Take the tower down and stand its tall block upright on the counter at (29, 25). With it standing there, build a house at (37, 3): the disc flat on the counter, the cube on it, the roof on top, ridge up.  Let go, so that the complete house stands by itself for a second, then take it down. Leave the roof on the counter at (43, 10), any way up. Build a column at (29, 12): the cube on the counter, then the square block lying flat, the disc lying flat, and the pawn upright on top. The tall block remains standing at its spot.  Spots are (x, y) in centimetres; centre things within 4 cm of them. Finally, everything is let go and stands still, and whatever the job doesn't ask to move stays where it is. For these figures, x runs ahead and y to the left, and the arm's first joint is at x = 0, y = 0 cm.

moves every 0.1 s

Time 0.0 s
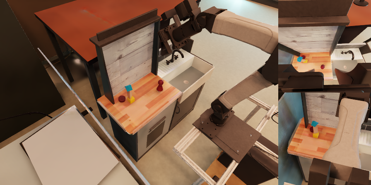C550 R534616413454571553576500565075

R488507487500498500500
R476514474499496499500
R461526457499499499500
R456540448498504497500
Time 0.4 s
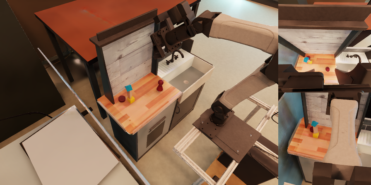C550 R522616404447568552570501571075

R455548450498512497500
R455551459500520497500
R456556466501525497500
R456557470503528498500
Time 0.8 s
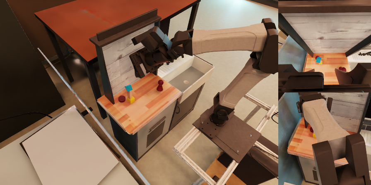C550 R503628386452568556576500565075

R460551482505528501500
R459541492508528505500
R472528510507524507500
R482522521505520508500
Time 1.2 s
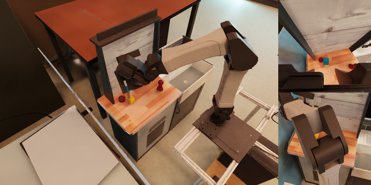C550 R489641382464564568588499548075

R494514519503514505500
R500510514501509502500
R502510507501505500500
R501510504500503499500
